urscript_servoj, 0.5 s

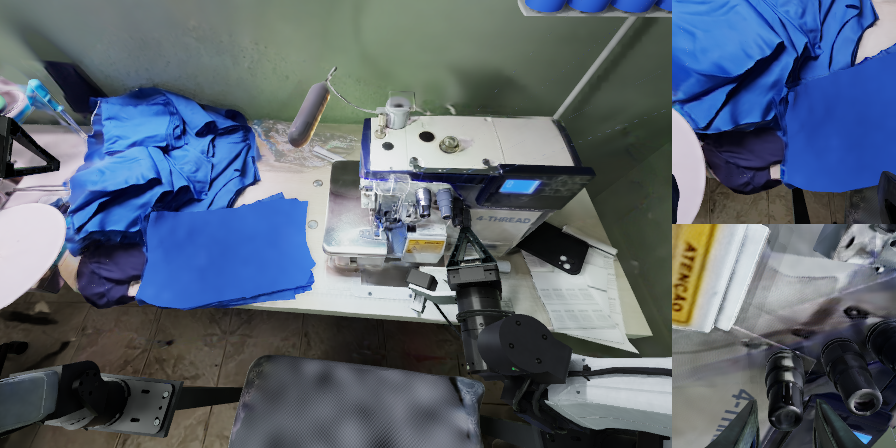R joints 63 103 22 81 62 -116, 281 -175 156, 100 2 0, 0 43 90, 29. L joints 14 77 98 -85 5 12, 268 451 318, 45 2 -89, 2 -100 -2, 98. Camera 56 6 575, 50 7 -86, 9 -100 -3
servoj([1.0959, 1.7961, 0.3754, 1.4191, 1.0849, -2.0175]) # right
rq_move(181) # right
servoj([0.2422, 1.3363, 1.7071, -1.4840, 0.0886, 0.2084]) # left
rq_move(0) # left

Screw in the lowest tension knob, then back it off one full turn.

servoj([1.0852, 1.8023, 0.3862, 1.4107, 1.0805, -2.0194]) # right
rq_move(203) # right
